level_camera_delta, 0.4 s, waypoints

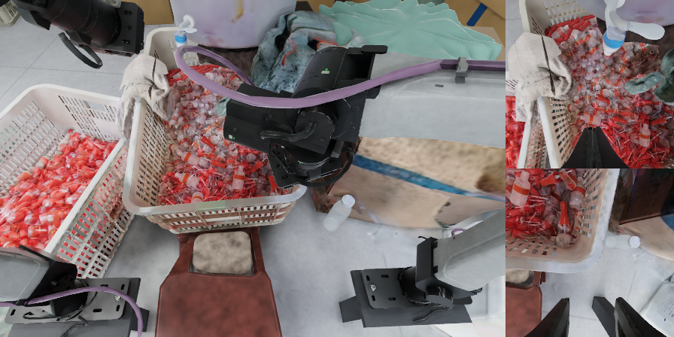R 99 380 265, 15 90 42, 94 -27 23, 31. L -195 252 434, 14 71 69, 98 -1 -19, 0. Camera 912, 3 82 56, 100 -3 0

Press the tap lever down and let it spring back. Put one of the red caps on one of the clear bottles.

R458571529484503481501 L548496540516505498500
